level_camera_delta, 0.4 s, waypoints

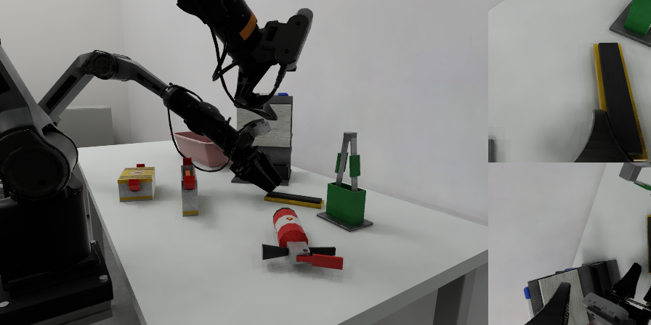R 60 1 566, 51 57 64, -36 82 -45, 94. L 63 203 691, 72 60 -35, -43 0 -90, 44. Camera 243, 0 22 97, 100 0 0

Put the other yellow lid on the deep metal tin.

R500500500500500500501 L517521494501498500499
